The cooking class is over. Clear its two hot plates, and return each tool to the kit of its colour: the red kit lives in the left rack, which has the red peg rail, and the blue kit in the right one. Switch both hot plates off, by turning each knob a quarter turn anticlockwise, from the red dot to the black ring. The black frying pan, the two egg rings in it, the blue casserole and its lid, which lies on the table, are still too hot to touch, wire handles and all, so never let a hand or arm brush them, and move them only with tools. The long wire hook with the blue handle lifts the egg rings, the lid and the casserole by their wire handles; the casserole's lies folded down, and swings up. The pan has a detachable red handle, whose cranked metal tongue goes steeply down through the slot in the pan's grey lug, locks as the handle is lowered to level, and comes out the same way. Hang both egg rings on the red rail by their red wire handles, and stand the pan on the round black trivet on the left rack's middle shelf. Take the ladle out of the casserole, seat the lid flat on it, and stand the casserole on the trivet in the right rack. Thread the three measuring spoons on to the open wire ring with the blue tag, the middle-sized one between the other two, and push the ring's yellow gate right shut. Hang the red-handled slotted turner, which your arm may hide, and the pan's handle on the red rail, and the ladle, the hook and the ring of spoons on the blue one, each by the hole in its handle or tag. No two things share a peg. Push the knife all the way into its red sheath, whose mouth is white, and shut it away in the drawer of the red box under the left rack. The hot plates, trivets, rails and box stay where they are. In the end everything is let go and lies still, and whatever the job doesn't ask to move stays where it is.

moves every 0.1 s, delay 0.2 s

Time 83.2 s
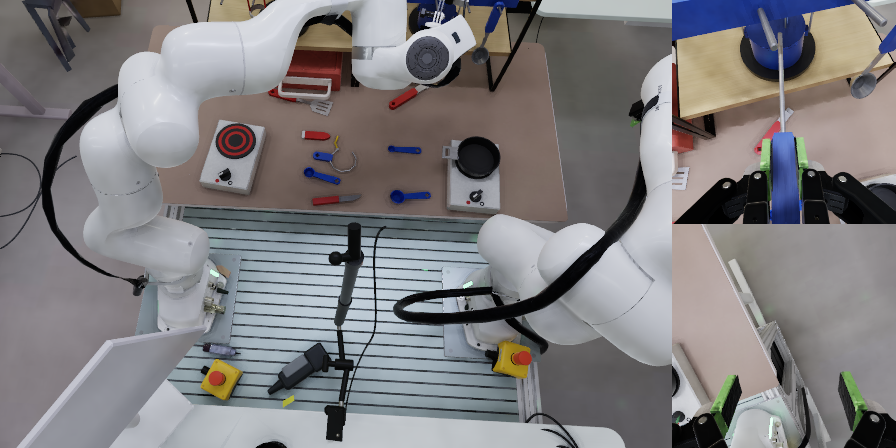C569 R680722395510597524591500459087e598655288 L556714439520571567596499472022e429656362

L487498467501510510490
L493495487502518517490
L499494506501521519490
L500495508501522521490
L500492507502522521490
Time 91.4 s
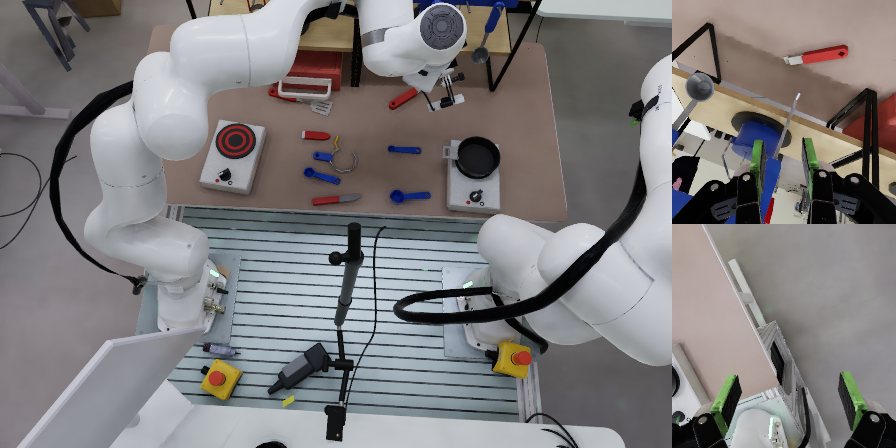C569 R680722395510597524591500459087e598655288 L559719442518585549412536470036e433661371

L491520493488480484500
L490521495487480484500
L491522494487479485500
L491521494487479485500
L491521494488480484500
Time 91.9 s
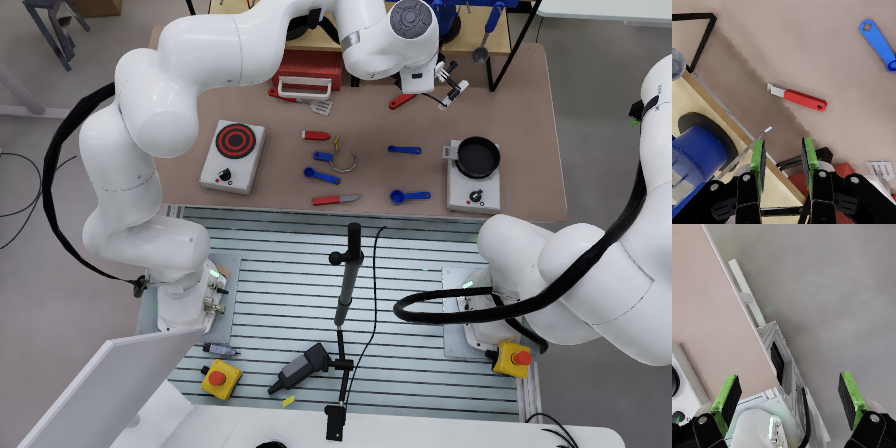C569 R680722395510597524591500459087e598655288 L554730439526590536443544431036e428659370

L491521495488480484500
L491521495487479484500
L492520495487479484500
L491520495488480484500
L490521495488480484500
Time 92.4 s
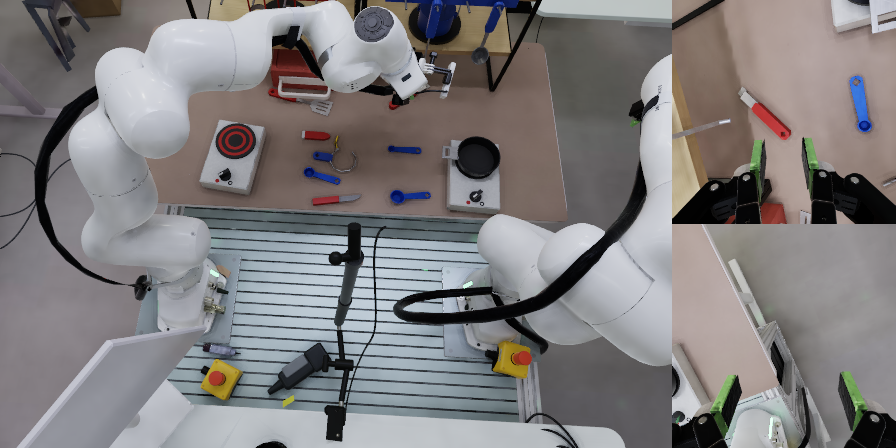C569 R680722395510597524591500459087e598655288 L550741437539588526487533407036e423657368

L492521495488479484500
L491521499488479485500
L491521502489479485500
L491525516493479486500
L491529527497479487500
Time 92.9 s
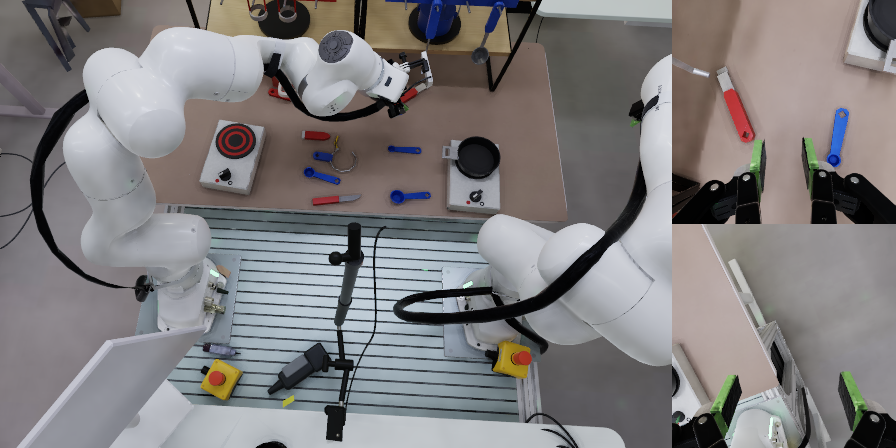C569 R680722395510597524591500459087e598655288 L545752436553581524531508405036e423657369

L494529535501483490500
L497517525502491495500
L497514528503491496500
L496508522502492497500
L498507513502496498500
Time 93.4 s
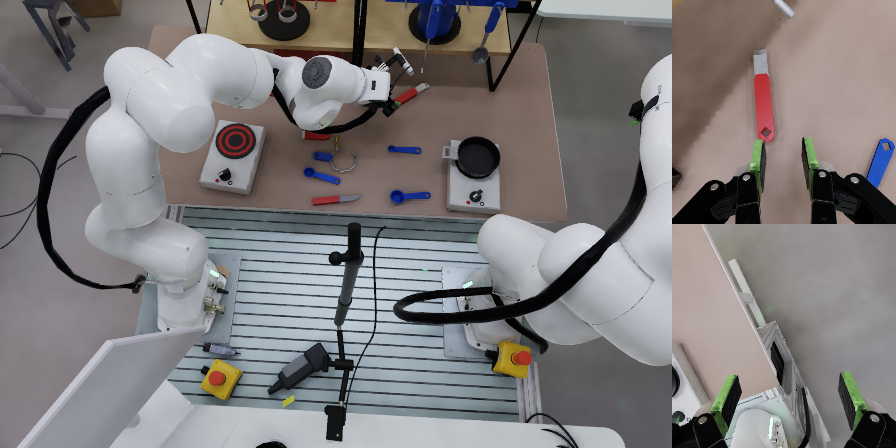C569 R680722395510597524591500459087e598655288 L543764449557574536555499416036e430661372

L501501502
L499495503
L498498502
hold
hold
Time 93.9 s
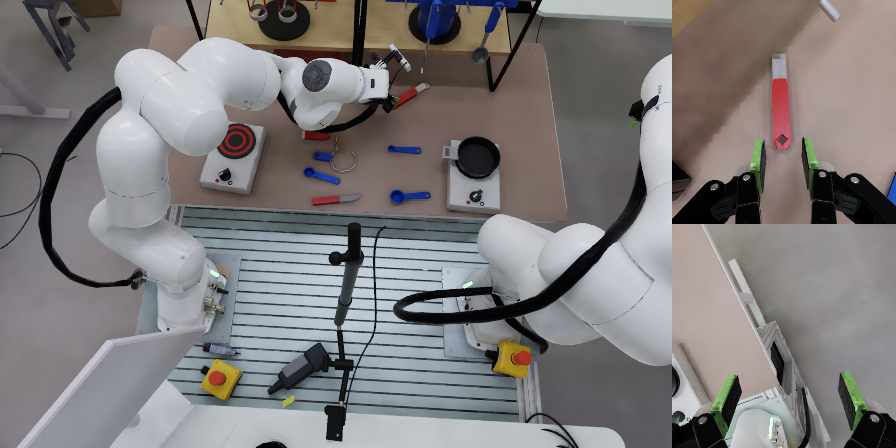C569 R680722395510597524591500459087e598655288 L543766452557572539557500418036e434662372

hold
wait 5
L505511503
L509521506
L511521507
L509515507
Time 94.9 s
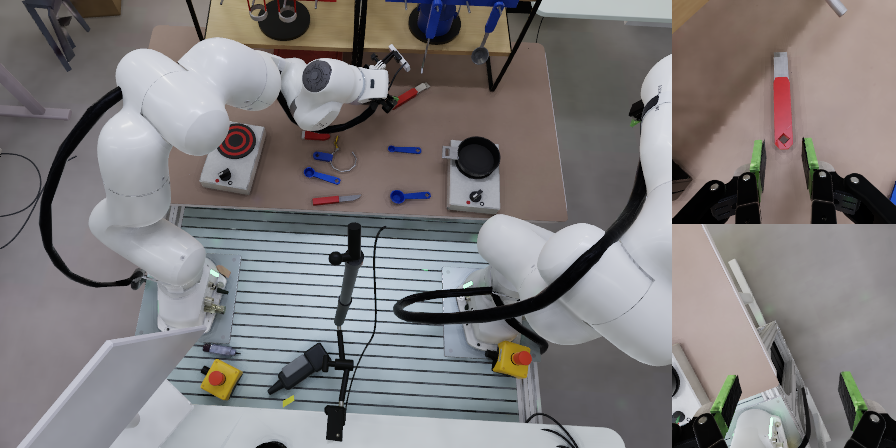C569 R680722395510597524591500459087e598655288 L543770453557572539558500418036e435664373

L505509507
L506511505
L506511504
L504507504
L503505503
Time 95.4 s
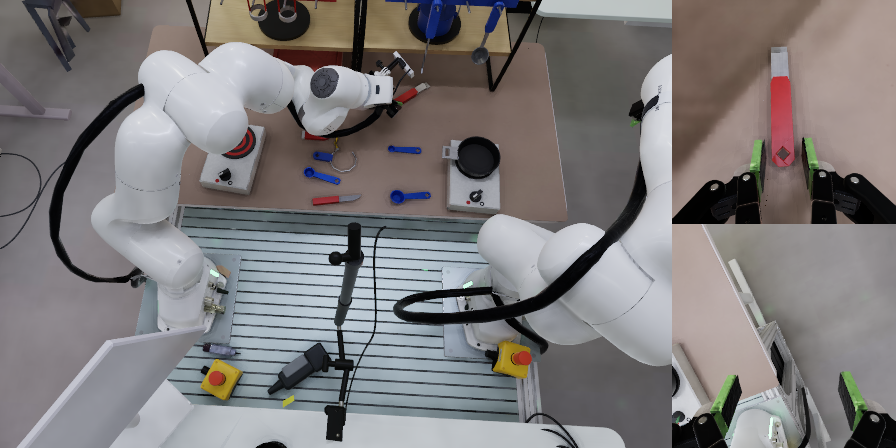C569 R680722395510597524591500459087e598655288 L547777455557572539557499418036e441669377

L504505503
L505506502
L504506503
L503505503
L502502502
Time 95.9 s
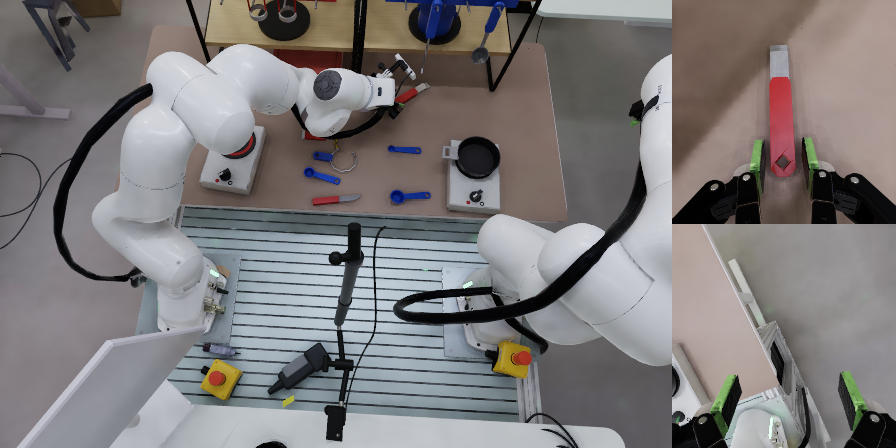C569 R680722395510597524591500459087e598655288 L548780456557572539557500418036e443671378

hold
hold
hold
hold
hold
hold
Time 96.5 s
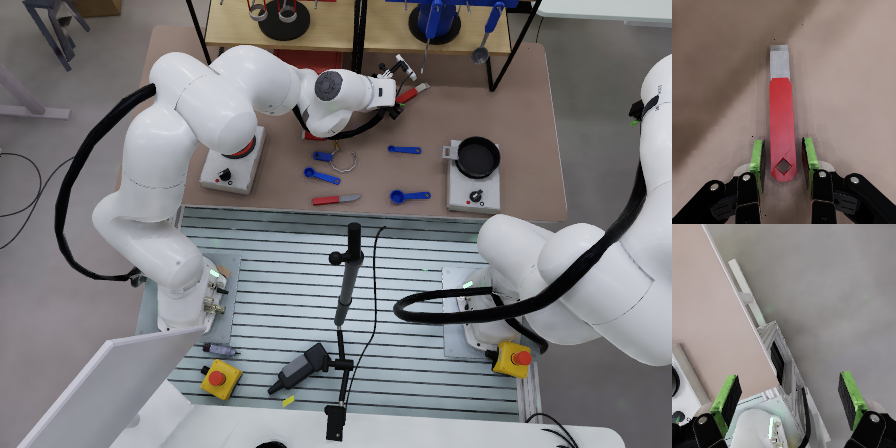C569 R680722395510597524591500459087e598655288 L549780456557572540557500418036e444672379

hold
L500500500500500500464
L500500500500500500464
L500500500500500500467
L500500500500500500476
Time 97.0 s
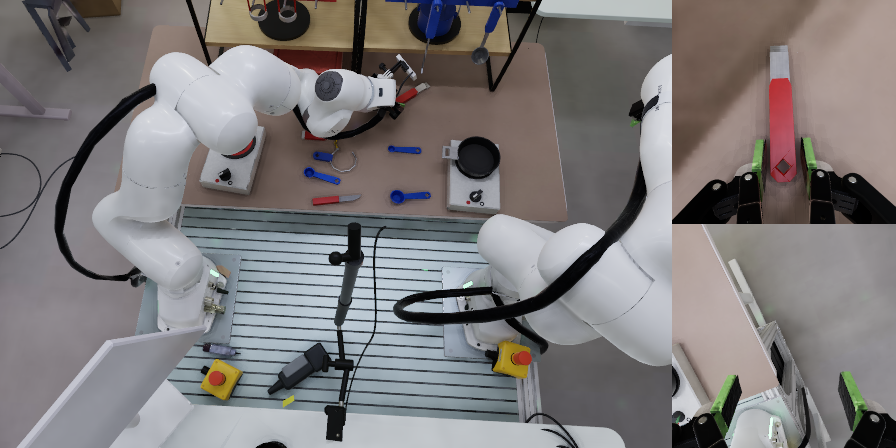C569 R680722395510597524591500459087e598655288 L549780457557572540557500418024e444672378

L500500500500500500478
L500500500500500500478
L500500500500500500478
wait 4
L489489483500495500490
L478477465500490500490
L474466451500489501490
L476468453499491502490
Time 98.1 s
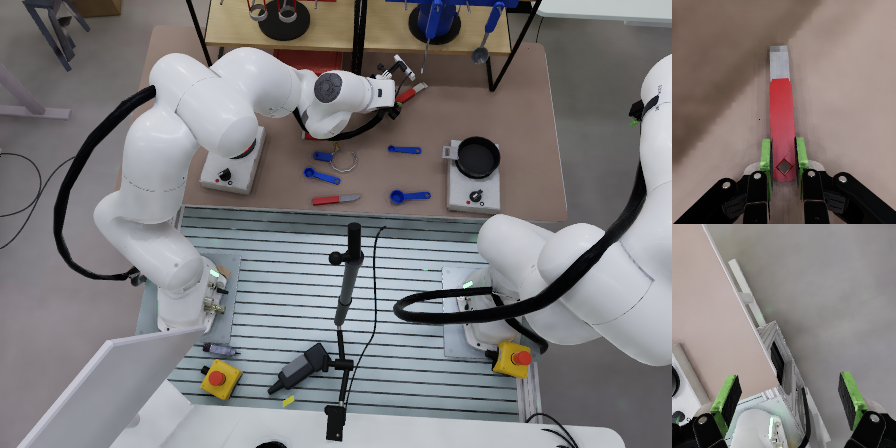C569 R680722395510597524591500459087e598655288 L545776451554572543563500422022e443668371

L484471463498500507490
L492469463497508511490
L501468469494514514490
L506475478494516514490
L511481484494517514490
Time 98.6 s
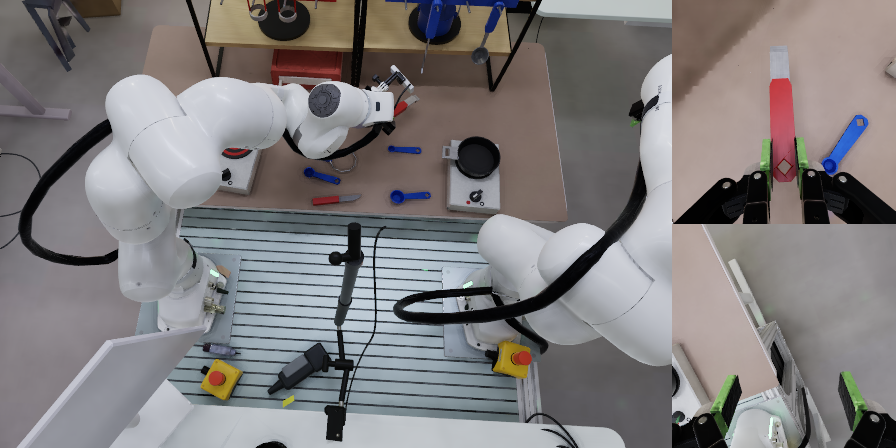C569 R680722395510597524591500459087e598655288 L538759429545581538558505419022e435654348

L514482482494518513490
L513480482494518513490
L511479485494518513490
L512480483494518513490
L514480483494518513490
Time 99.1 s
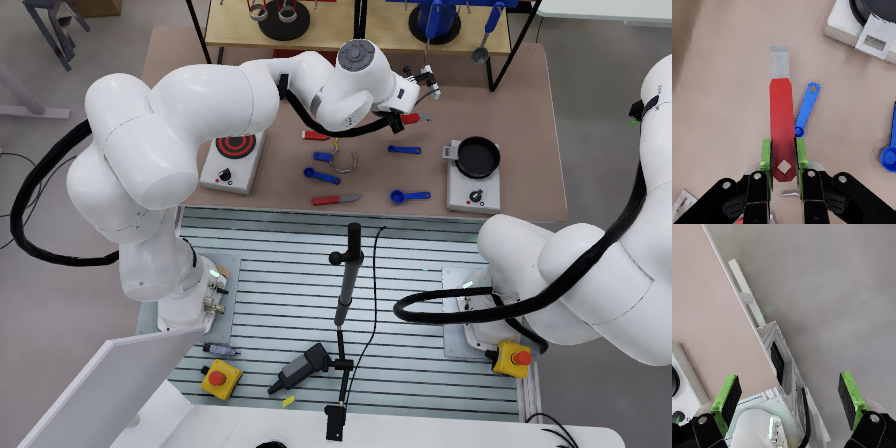C569 R680722395510597524591500459087e598655288 L543749420532593517527508404022e431652347

L513481484494518513490
L513480485494517513490
L516484487495514513490
L518488488496512514490
L521498494498507513490
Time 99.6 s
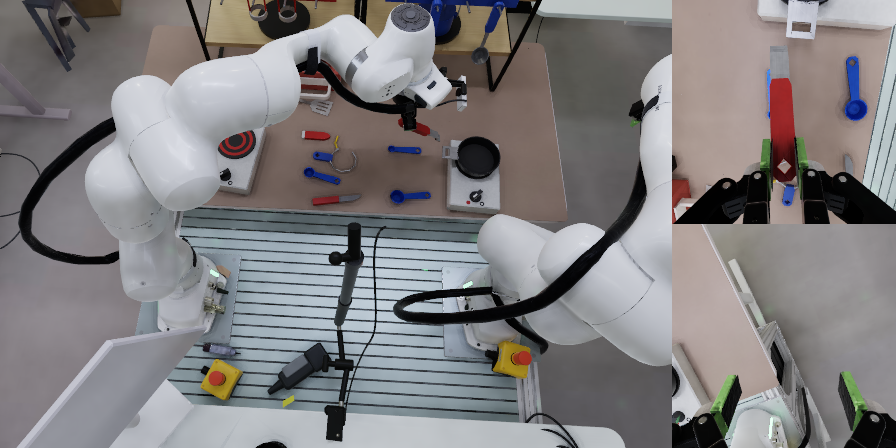C569 R680722395510597524591500459087e598655288 L549739411511599502495502400022e441657349

L522503499499502512490
L513504502500500507490
L505500502
L498497501
L498499500
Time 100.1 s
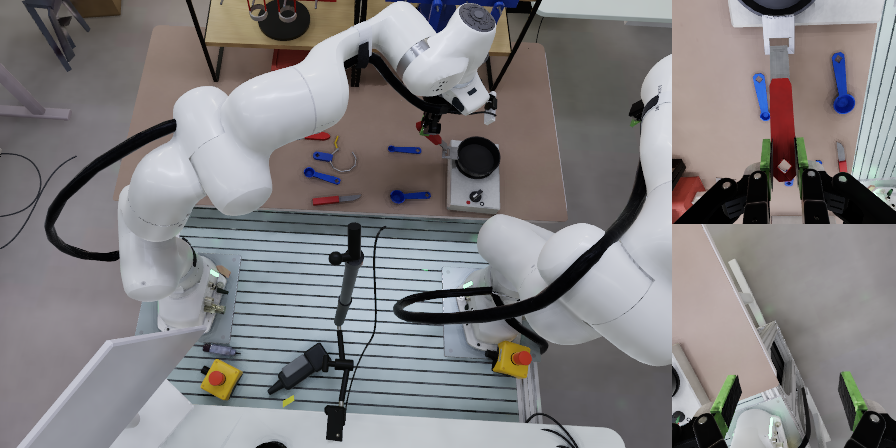C569 R680722395510597524591500459087e598655288 L557739409494600501489500401022e456667351

L500502499
hold
hold
hold
hold
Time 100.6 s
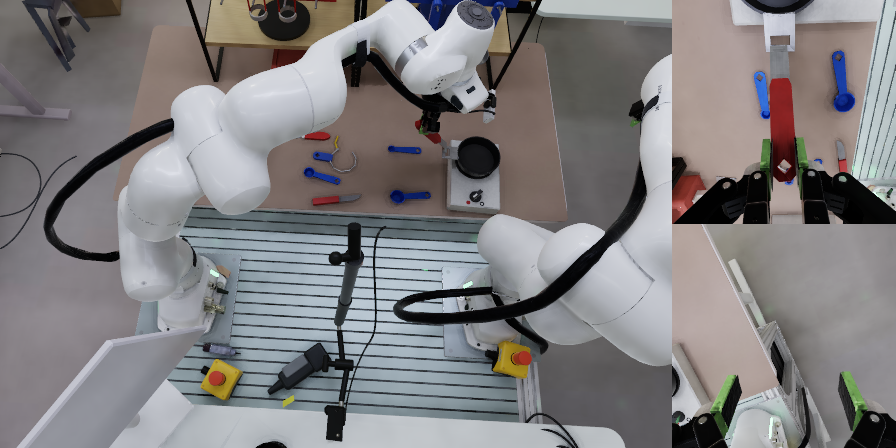C569 R680722395510597524591500459087e598655288 L556739409494600500489500401022e456667352

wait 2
L504502500500501503490
L508505499499501506490
L510507499499500505490
L508506501
L503503500
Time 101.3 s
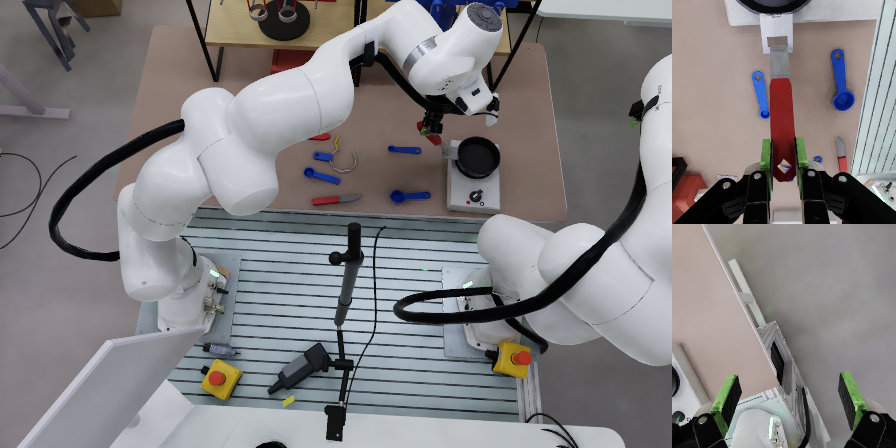C569 R680722395510597524591500459087e598655288 L559741408489599500488499401022e459670353

L504504499
L505507498
L505508499500500498490
L499508500499500492490
L493510499499500487490
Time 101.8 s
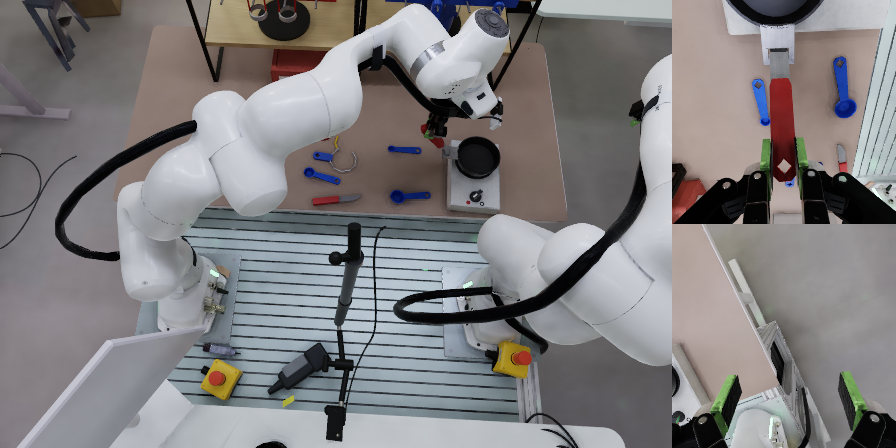C569 R680722395510597524591500459087e598655288 L561744408490599500488499401022e459671353

L487511499498500485490
L488512498499500486490
L492513499499500486490
L492514499499500485490
L491514499498500483490
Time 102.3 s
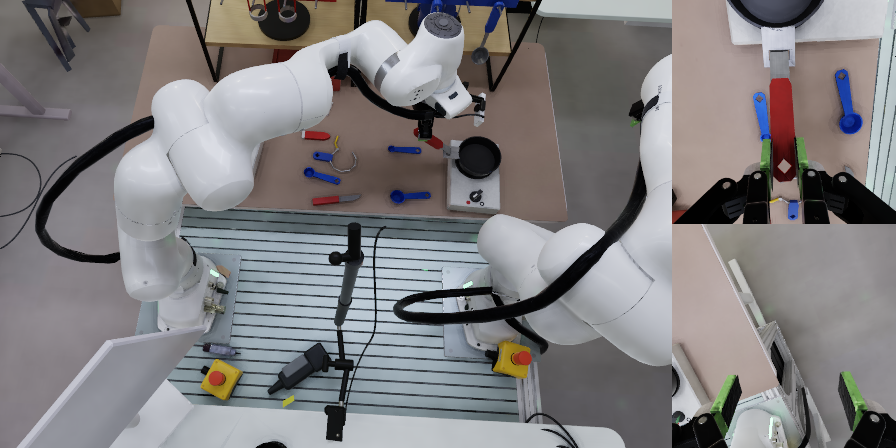C569 R680722395510597524591500459087e598655288 L557748409511599498488499401022e448661351

L490515499498500482490
L492517499498500482490
L494517499498499481490
L498510500499499489490
L498509499499500490490
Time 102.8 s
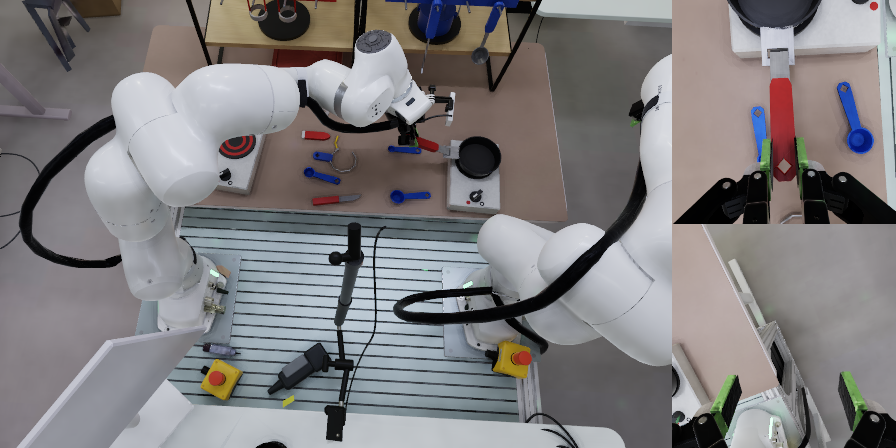C569 R680722395510597524591500459087e598655288 L553755409541591494488499401022e436655350

L501506499499500489490
L497511501499500487490
L497507500499500493490
L501502499499500494490
L499504501499500494490
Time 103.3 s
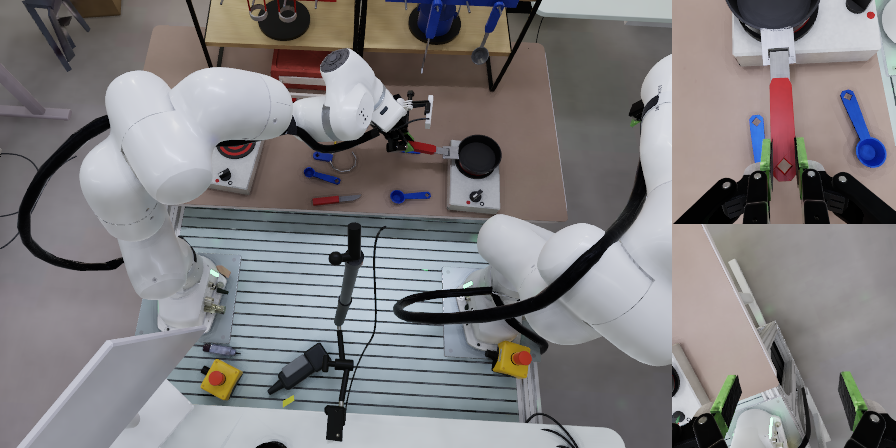C569 R680722395510597524591500459087e598655288 L552761409558581492488499401022e434654350

L498508500499500492490
L499507501499500492490
L500507501499499492490
L500504501500499495490
hold
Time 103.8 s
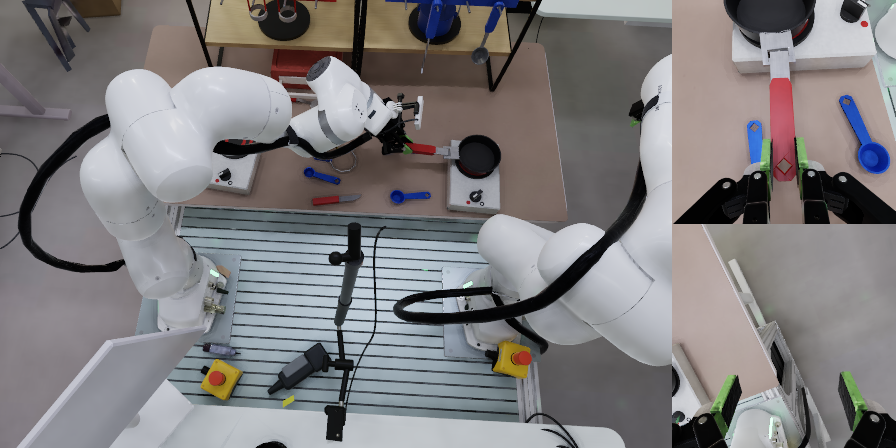C569 R680722395510597524591500459087e598655288 L551763409566574491487499401022e434654351

hold
hold
hold
L501492500499499499490
L502484499499498498490
L504472494500494498490
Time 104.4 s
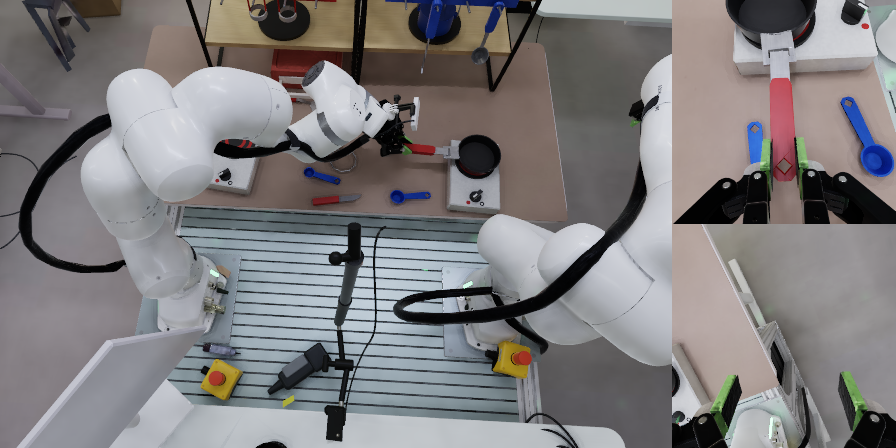C569 R680722395510597524591500459087e598655288 L551763409569572491488499401022e433653350

L505467488500489500490
L499460487501485501490
L491457490500483501490
L480456496500482500490
L478459496500483501490
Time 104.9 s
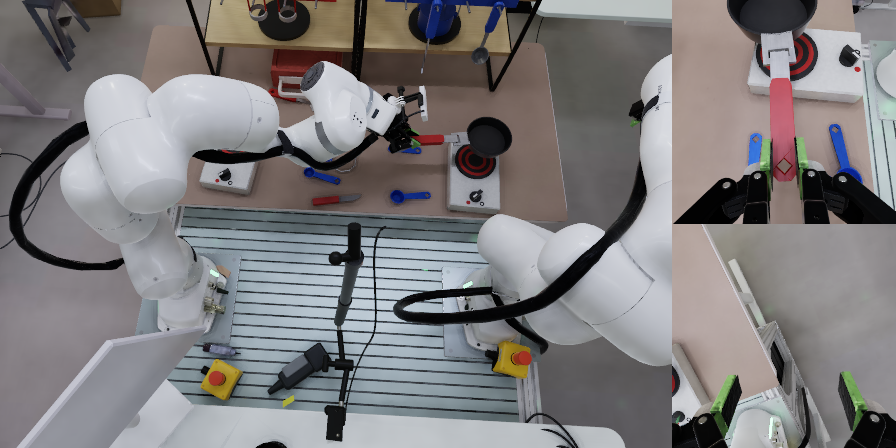C569 R680722395510597524591500459087e598655288 L552744406571571506510499401022e424650344

L484476497500489501490
L485478499500489501490
L490483500500491500490
L485472496501488501490
L488481498500491501490
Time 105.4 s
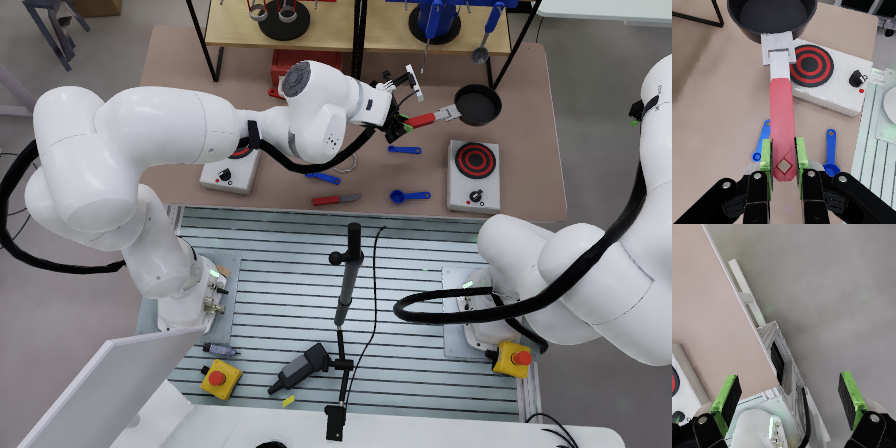C569 R680722395510597524591500459087e598655288 L544729405568571521531499405022e411647336

L481475500501487501490
L475471499500483500490
L466471500501480501490
L463477500500480502490
L464490503500481501490
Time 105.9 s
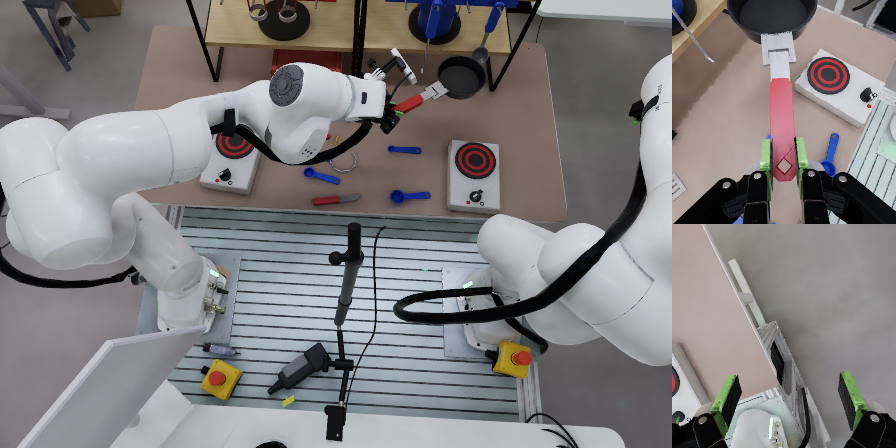C569 R680722395510597524591500459087e598655288 L533714405559570539556499417022e402649319

L465497504500483501490
L473500503500488500490
L473504504501489500490
L471509504500489500490
L466512505501488501490
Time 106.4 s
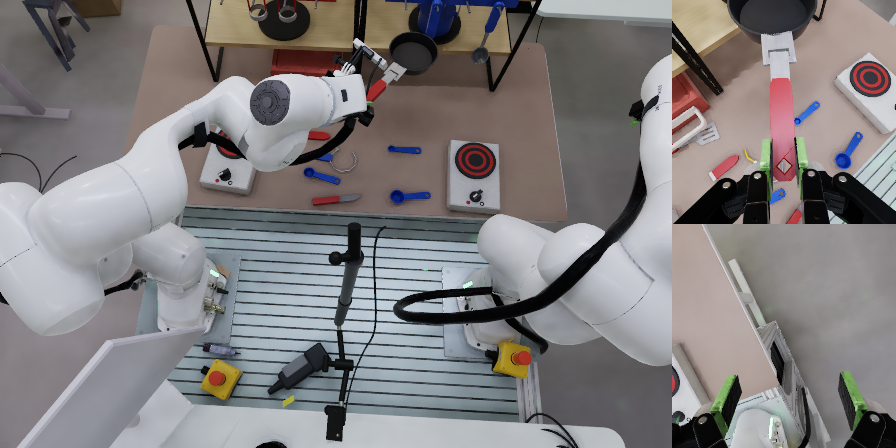C569 R680722395510597524591500459087e598655288 L517711407546571553577499436022e398655299

L468511504501489500490
L469513505500489500490
L469515505500489500490
L470513505500490500490
L469514504501490500490
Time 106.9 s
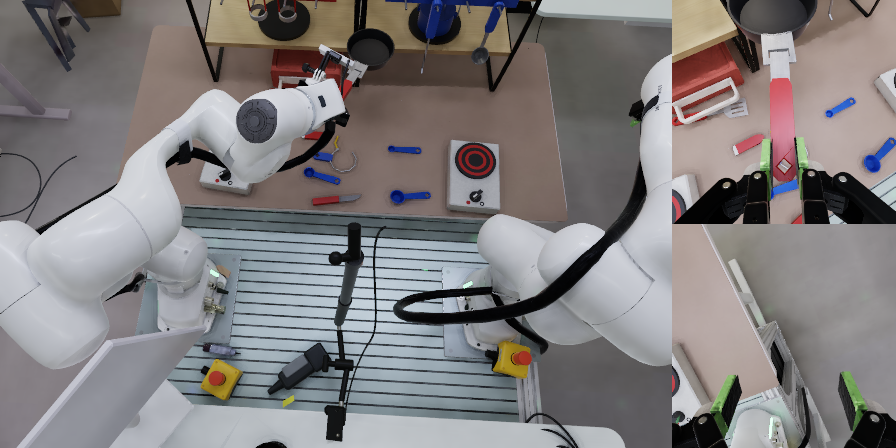C569 R680722395510597524591500459087e598655288 L501718411534571561588499452022e398660289

L471513505501490500490
L483508502501494500490
L487505502500495500490
L487506502500495500490
L484506503500495501490
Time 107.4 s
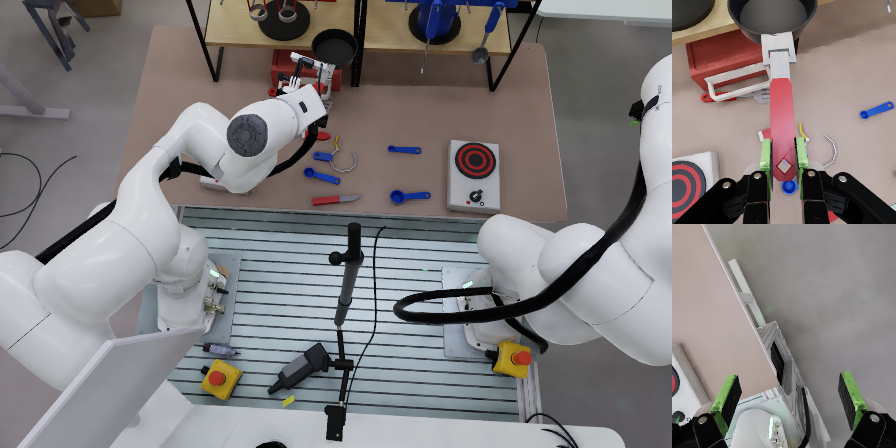C569 R680722395510597524591500459087e598655288 L488724413524571566594499467022e398666281

L488504502501496500490
L491503502500497500490
L493503501500498500490
L494503501500498500490
L493502501501497500490
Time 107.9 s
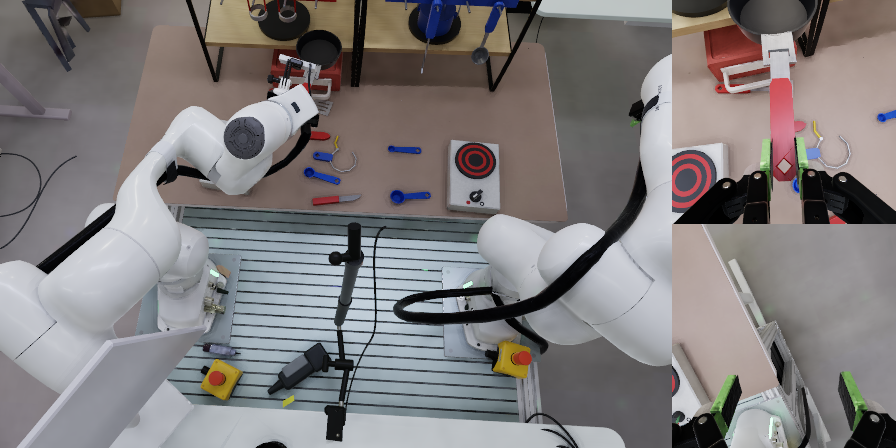C569 R680722395510597524591500459087e598655288 L482727415519571567596500473022e399668279

L493502501
L494502501501498500490
L497501500
hold
hold
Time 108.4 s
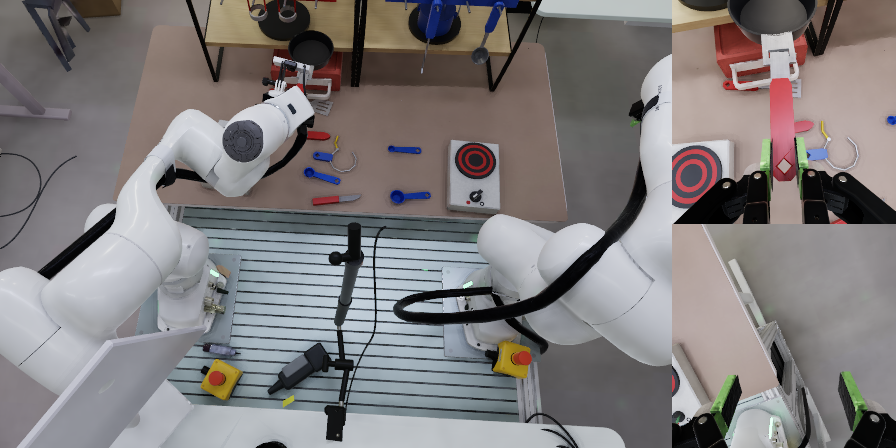C569 R680722395510597524591500459087e598655288 L479729415517571568597500477022e400669278

hold
hold
L495500512500499500490
L489501523500498500490
L486502531500497500490
L488502529501498500490
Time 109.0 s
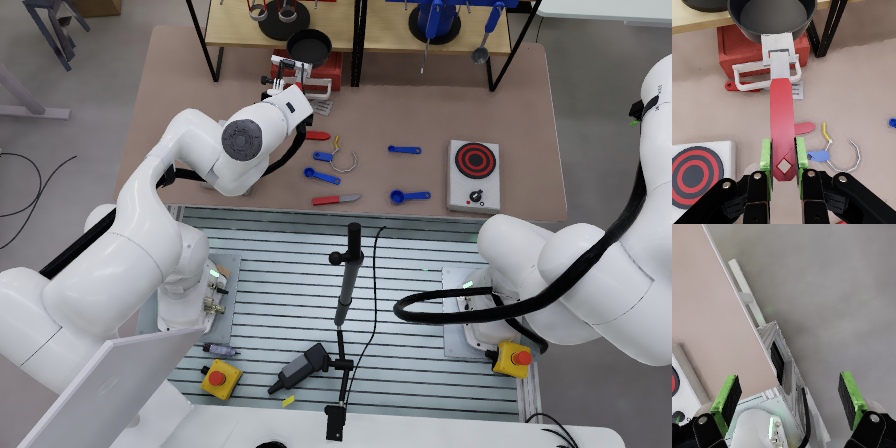C569 R680722395510597524591500459087e598655288 L476729419515571569598500478022e402668279

L489501527501498500490
L487502527501497500490
L488502528
L489501527500498500490
L494501516
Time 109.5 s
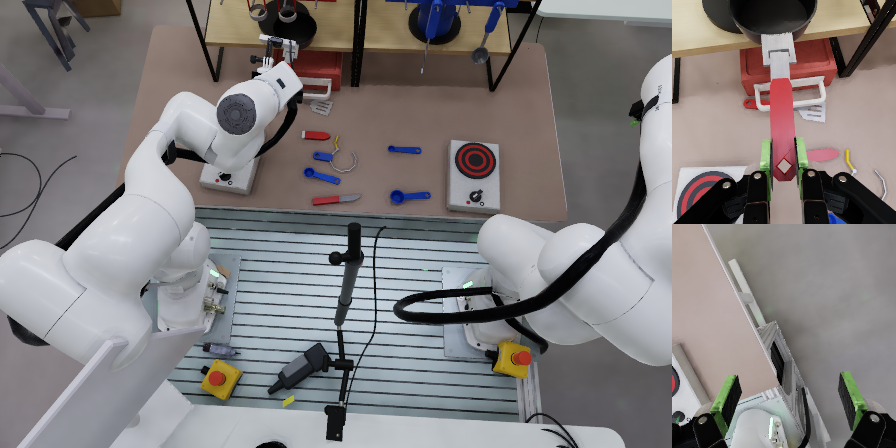C569 R680722395510597524591500459087e598655288 L471730432512570570599500483022e411662287

L494500514501499501490
L494500513
L492501516501498500490
L496502513
L497502509
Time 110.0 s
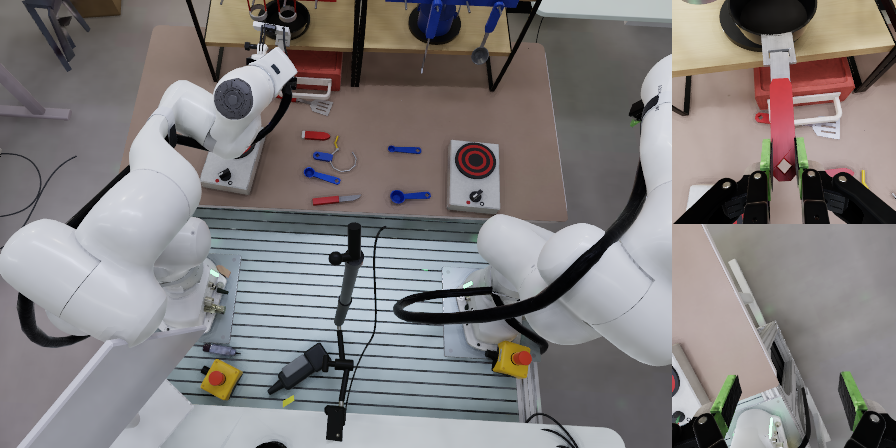C569 R680722395510597524591500459087e598655288 L467730441510569571599500486022e416658294

L497504507
L497505507
L498504507500499500490
L499505504
L501506502
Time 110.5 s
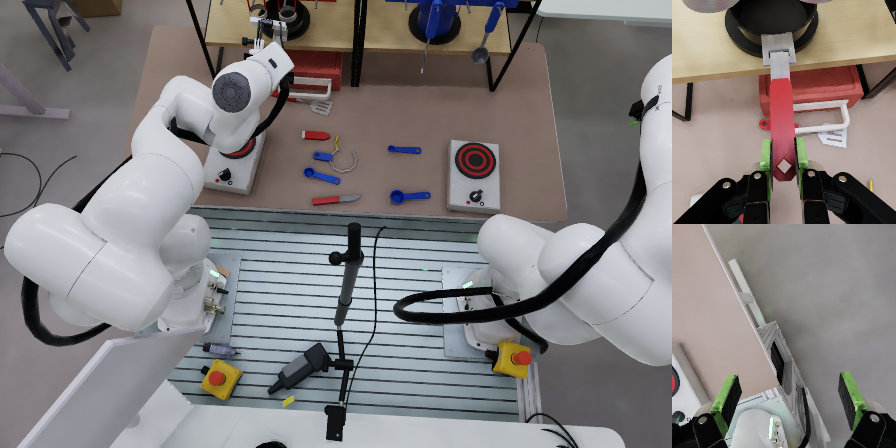C569 R680722395510597524591500459087e598655288 L465732446509569571599500487022e418656299

L501505500
L500502501
hold
hold
hold
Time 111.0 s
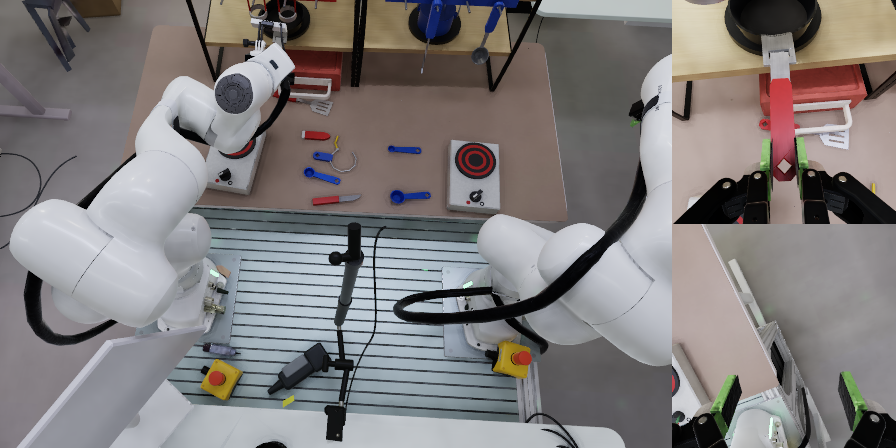C569 R680722395510597524591500459087e598655288 L465733446509569572599500488022e419655301

L500493502492500501490
L500487502485500501490
L502481503480501501490
L502484502481501501490
L502486503481501501490
L502484503481501501490
L502485505481501501490
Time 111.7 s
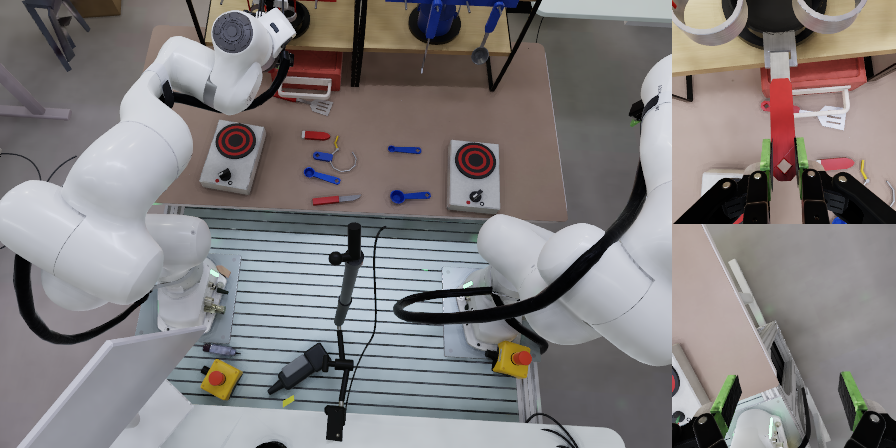C569 R680722395510597524591500459087e598655288 L465727447506586551599500488022e414652308

L502485506481501501490
L502485508481500501490
L502485509481500501490
L502486510483501502490
L502486509484501502490
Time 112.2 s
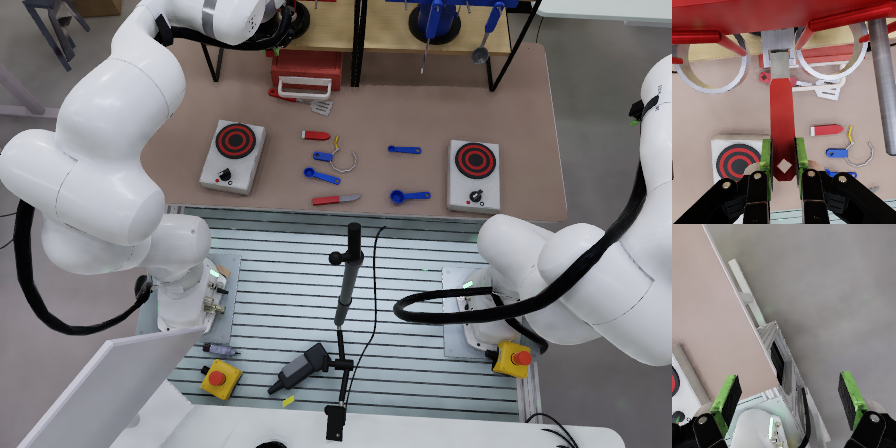C569 R680722395510597524591500459087e598655288 L465718451503599517599499488022e414648329

L502488502490500501490
L501491496496500500490
L500494490
L500494489
L501493489
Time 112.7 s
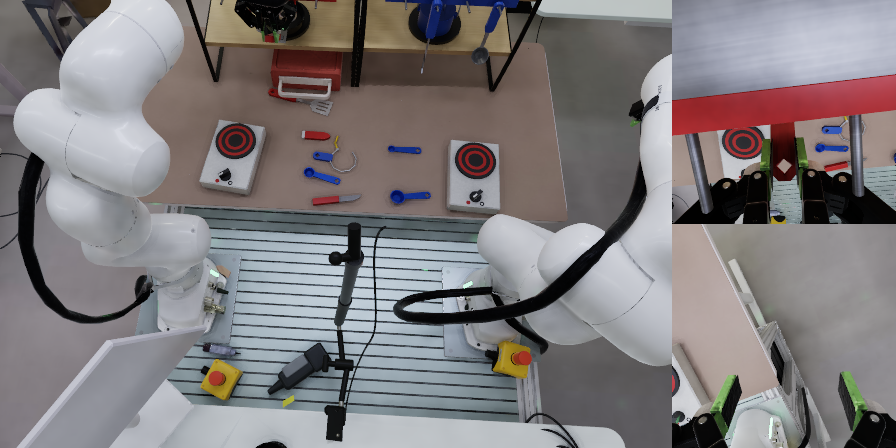C569 R680722395510597524591500459087e598655288 L465713452501600503599500488022e414648343

L500491488
L500493491
L500498495
L501503498
L502502499
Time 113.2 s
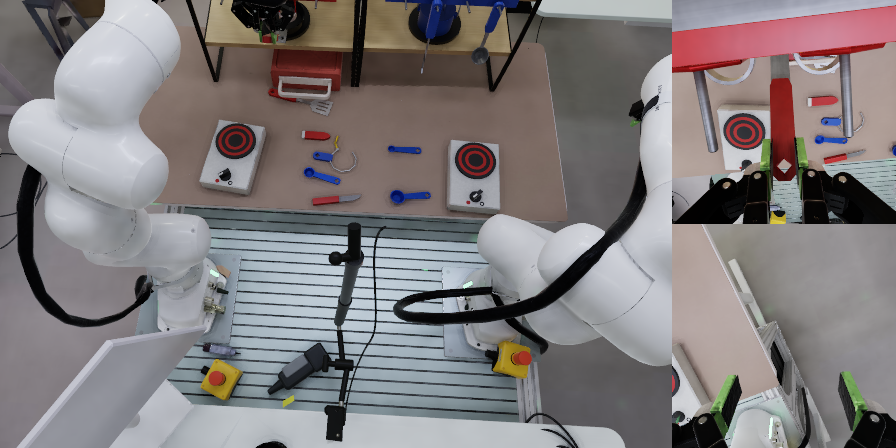C569 R680722395510597524591500459087e598655288 L465709449501600503599500488022e414647339

L502500499
L502500498
hold
hold
hold
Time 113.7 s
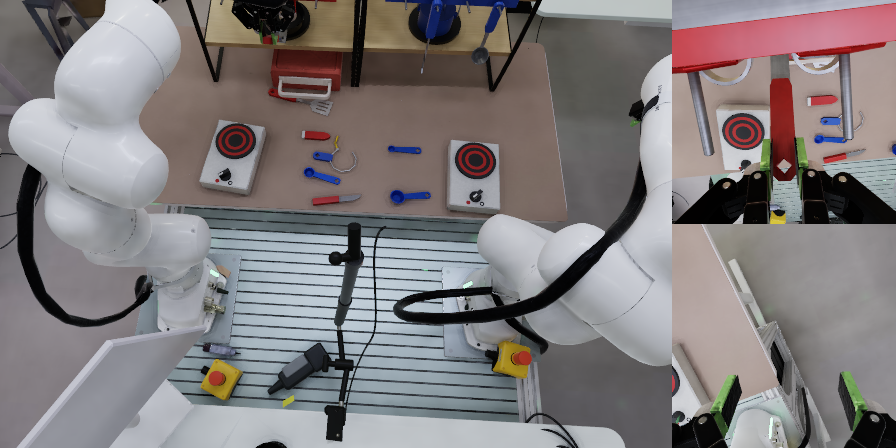C569 R680722395510597524591500459087e598655288 L465710448501600502599499488022e414647337

hold
L499497482499500500490
L497494465498500500490
L500492466501512501490
L504494481504524502490
L508499499505529502490
L507500506506530503490
L508497507506530503490
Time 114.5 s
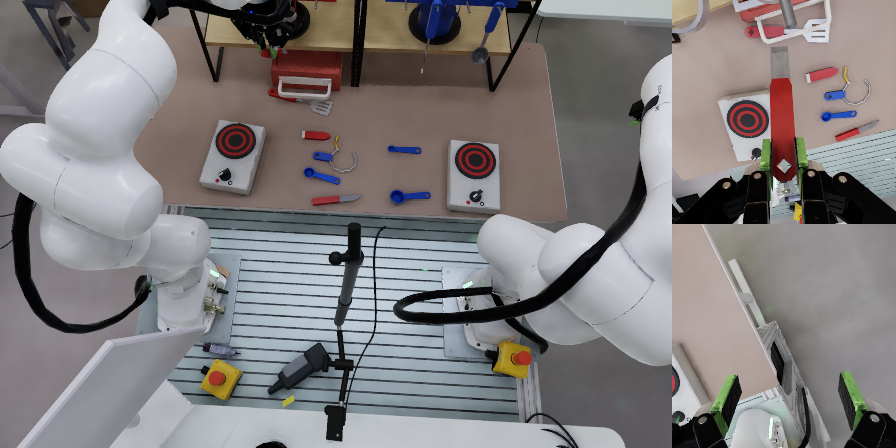C569 R680722395510597524591500459087e598655288 L467707437500600505591502459022e413647328

L508497506506531503490
L507497507506531503490
L507498507506530504490
L509497506506530506490
L509497506506530507490
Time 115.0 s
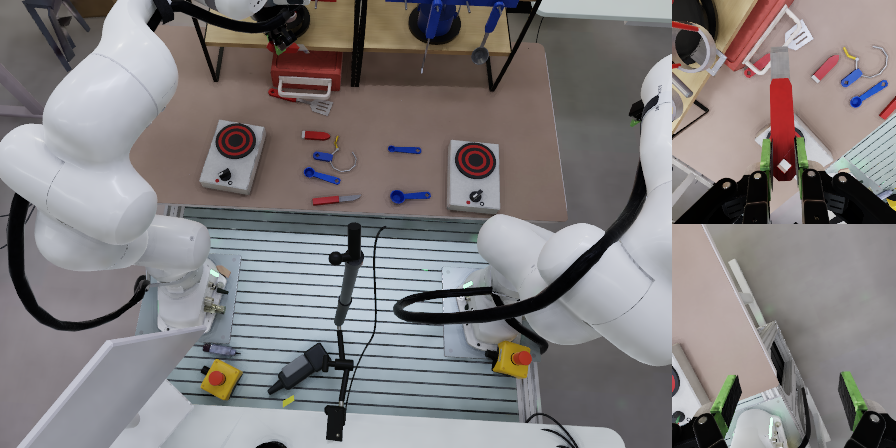C569 R680722395510597524591500459087e598655288 L471705440501599514558511419022e411647327

L508497507506530507490
L508498507506530506490
L508497507506530507490
L508497507506530508490
L509497507506530510490
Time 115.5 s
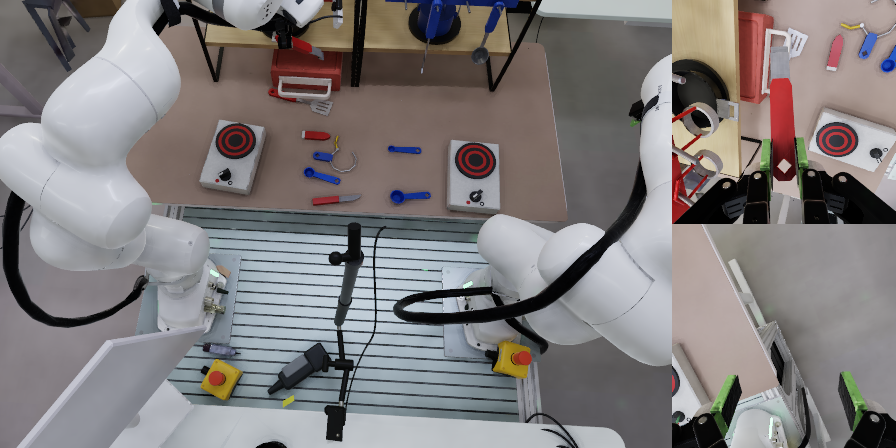C569 R680722395510597524591500459087e598655288 L476703443501597525502525403022e410647326

L509497507506529510490
L509497507506529511490
L509497507506529511490
L509497507506529511490
L510497507506529511490
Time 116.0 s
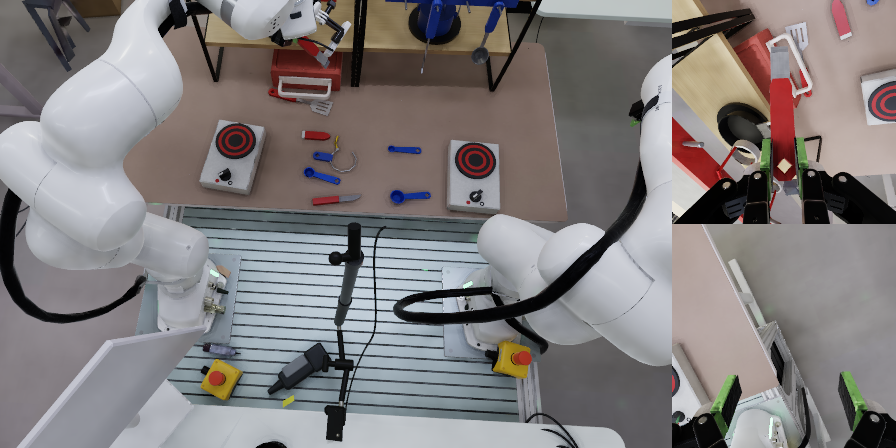C569 R680722395510597524591500459087e598655288 L482701446500593536441529425022e409647326

L509497507506528513490
L510497507506528514490
L510497508506527514490
L510497508505527514490
L509497507506527515490
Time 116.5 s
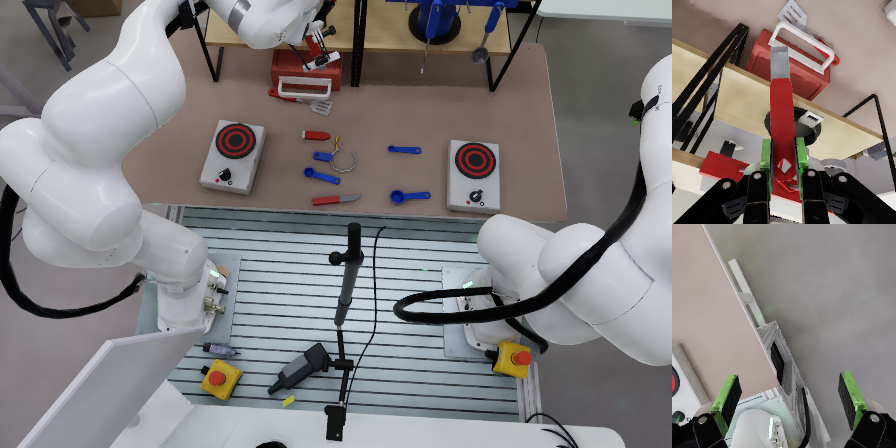C569 R680722395510597524591500459087e598655288 L488699449501589546406516471022e408647327

L511496507506528515490
L505498504504516508490
L501500502501503501490
hold
hold
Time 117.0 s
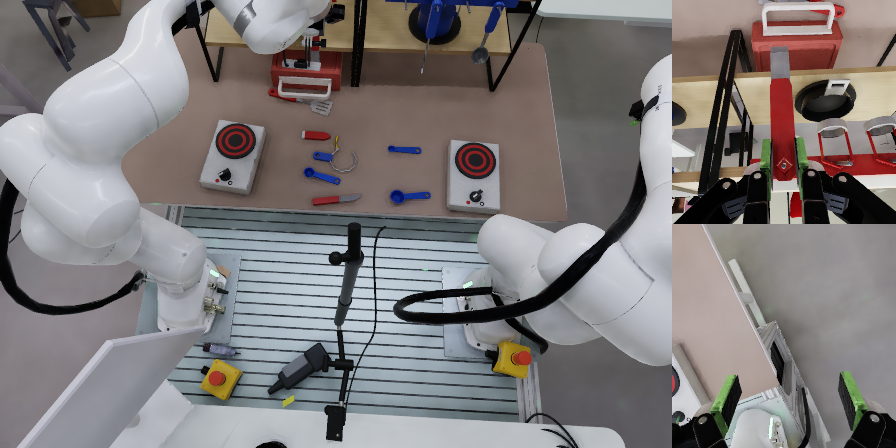C569 R680722395510597524591500459087e598655288 L491698451502585552400500505022e408647329

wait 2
L501500505
L501501511
L501502514
L501503513
L500502511
L500502512
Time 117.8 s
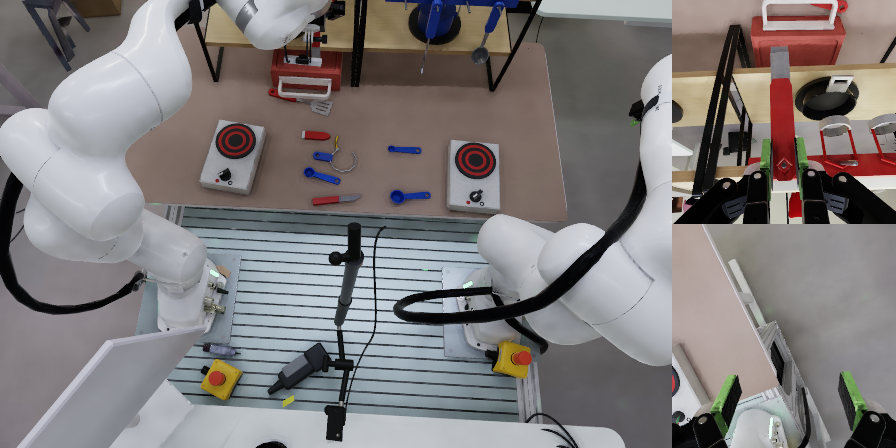C569 R680722395510597524591500459087e598655288 L492699455502585552400500505022e409647331

L500504514501501500490
L501504513503501500490
L500503511503500500490
L500502506
L500502506501500501490
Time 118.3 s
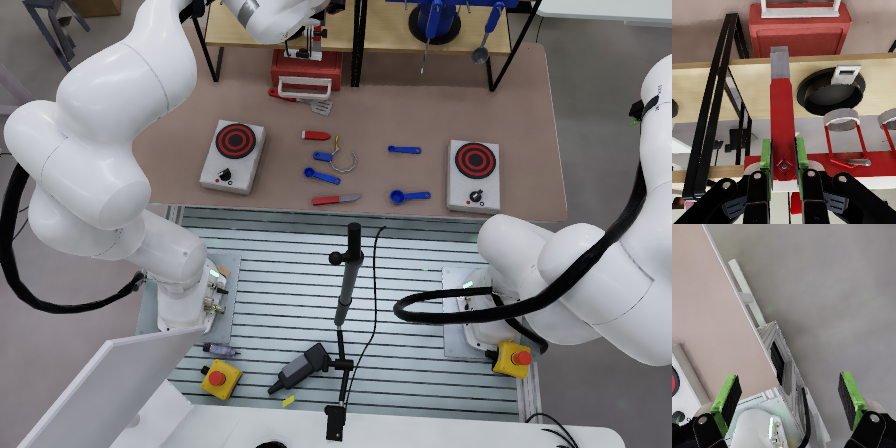C569 R680722395510597524591500459087e598655288 L492700461503584555400500506022e410647335

L500502507502500500490
L500502508
L500503508502500500490
L500502507
L501501504
